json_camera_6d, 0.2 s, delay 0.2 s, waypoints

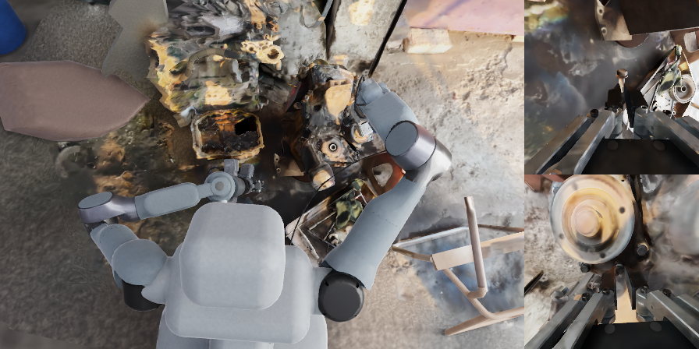R 321 -194 1384, -6 12 99, -85 51 -12, 13. L 1 46 1372, 44 3 90, 90 -5 -44, 6. Camera 1575, 1 -35 -94
{"right": {"position": [0.321, -0.194, 1.384], "rotation": [0.518, 0.853, -0.068, -0.853, 0.509, -0.115], "gripper": 0.013}, "left": {"position": [0.001, 0.046, 1.372], "rotation": [-0.037, -0.998, 0.048, 0.896, -0.054, -0.441], "gripper": 0.006}}

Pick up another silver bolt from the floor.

{"right": {"position": [0.322, -0.194, 1.385], "rotation": [0.046, 0.992, -0.115, -0.997, 0.038, -0.068], "gripper": 0.000}, "left": {"position": [0.051, 0.000, 1.313], "rotation": [0.260, -0.869, -0.420, 0.713, 0.466, -0.523], "gripper": 0.000}}
